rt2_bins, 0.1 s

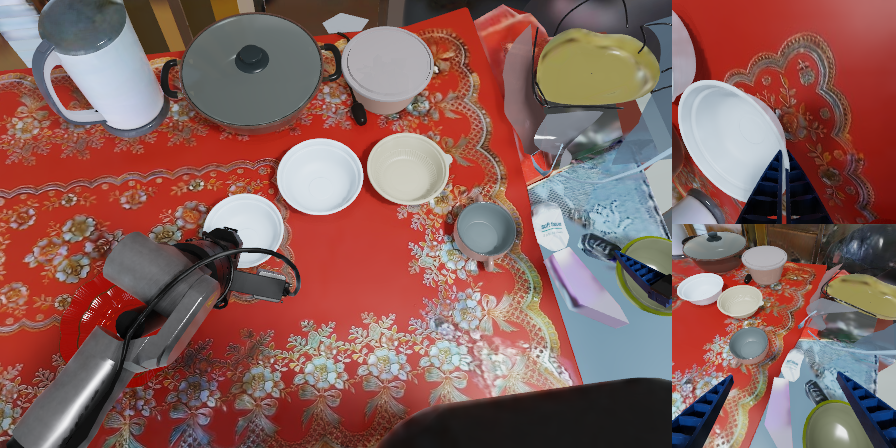R 337 -411 234, 73 31 -61, 40 -92 2, 101. L 444 186 54, 38 -15 -91, -84 35 -41, 2. Camera 141 47 884, 39 -5 -92, -13 -99 0

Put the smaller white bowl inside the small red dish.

0 128 128 128 128 128 128 0 124 132 140 128 128 128 252
